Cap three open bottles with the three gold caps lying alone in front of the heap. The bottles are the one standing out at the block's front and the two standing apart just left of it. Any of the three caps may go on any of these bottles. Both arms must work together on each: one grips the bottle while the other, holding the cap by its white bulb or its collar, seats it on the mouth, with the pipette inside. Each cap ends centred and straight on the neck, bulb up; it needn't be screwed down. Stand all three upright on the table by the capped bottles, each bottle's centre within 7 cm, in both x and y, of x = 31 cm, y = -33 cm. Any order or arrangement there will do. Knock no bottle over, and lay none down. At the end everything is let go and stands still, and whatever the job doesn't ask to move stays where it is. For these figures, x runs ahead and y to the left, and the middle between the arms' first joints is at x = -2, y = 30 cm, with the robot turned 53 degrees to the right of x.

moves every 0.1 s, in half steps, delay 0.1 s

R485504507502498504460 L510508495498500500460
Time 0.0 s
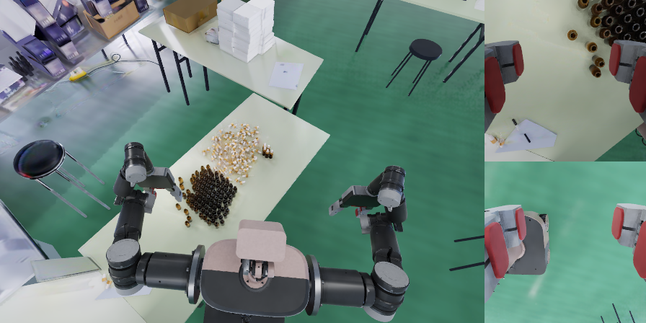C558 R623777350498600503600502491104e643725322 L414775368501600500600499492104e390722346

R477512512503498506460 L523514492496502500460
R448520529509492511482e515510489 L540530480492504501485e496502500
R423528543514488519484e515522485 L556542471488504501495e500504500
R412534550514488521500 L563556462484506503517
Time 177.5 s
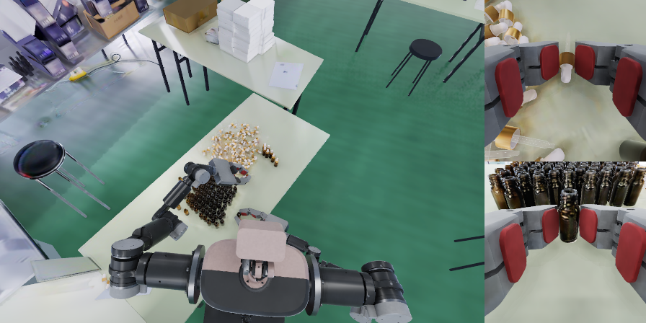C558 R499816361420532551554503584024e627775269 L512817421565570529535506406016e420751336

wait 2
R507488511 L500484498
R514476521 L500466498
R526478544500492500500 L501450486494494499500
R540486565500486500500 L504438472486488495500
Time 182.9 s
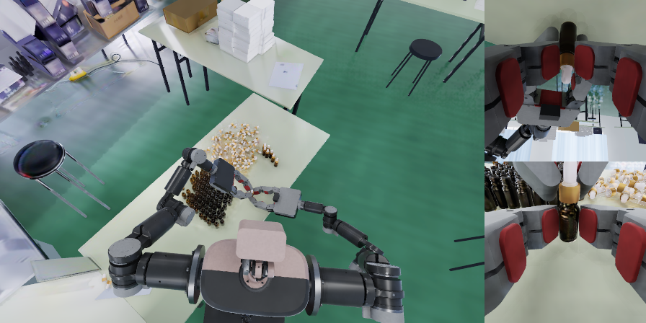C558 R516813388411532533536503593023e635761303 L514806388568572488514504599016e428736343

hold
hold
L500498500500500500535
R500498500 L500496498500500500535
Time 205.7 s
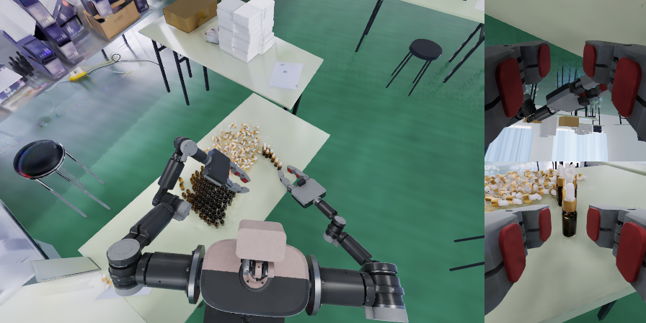C558 R564809424451532581586503551048e636769284 L509786389568572488514504599046e424730347

L500500500500500500505
hold
hold
L500500500500500500505
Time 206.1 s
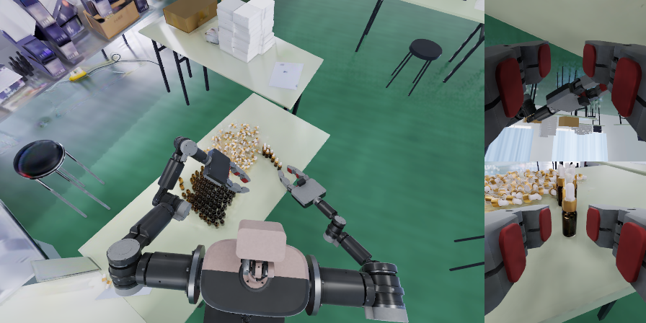C558 R564809424451532581586503551048e636769284 L509786389568572488514504599050e424730347

hold
hold
hold
L500500500500500500506
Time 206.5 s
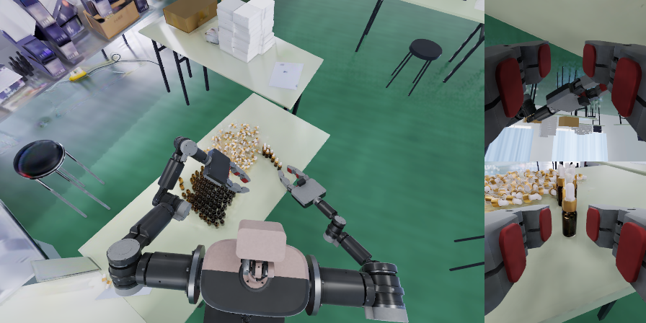C558 R564809424451532581586503551048e636769284 L509786389568572488514504599051e424730347

hold
hold
hold
hold
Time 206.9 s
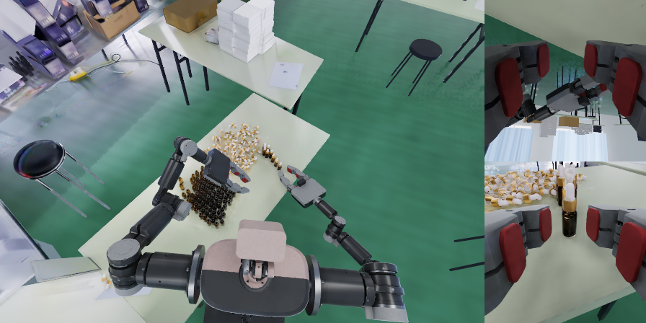C558 R564809424451532581586503551049e636769284 L509786389568572488514504599051e424730347

hold
hold
L500500500500500500506
hold
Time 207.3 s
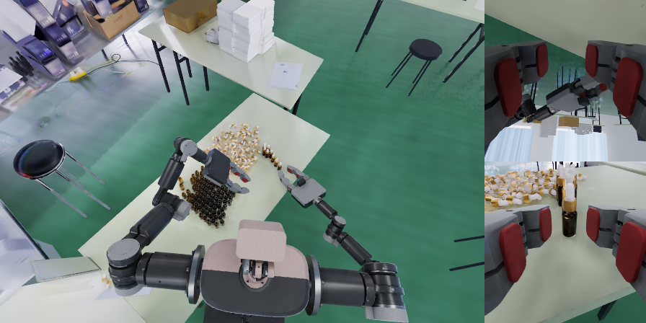C558 R564809424451532581586503551049e636769284 L509786389568572488514504599051e424730347

hold
hold
L500500500500500500505
hold
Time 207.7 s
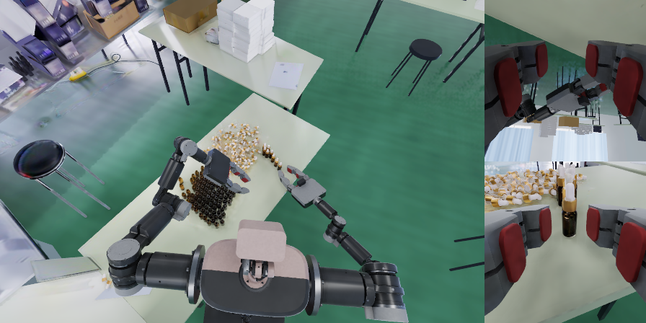C558 R564809424451532581586503551049e636769284 L509786389568572488514504599049e424730347

hold
L500500500500500500505
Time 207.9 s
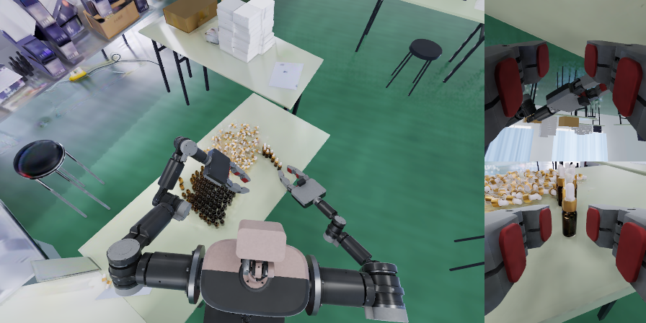C558 R564809424451532581586503551048e636769284 L509786389568572488514504599049e424730347

done
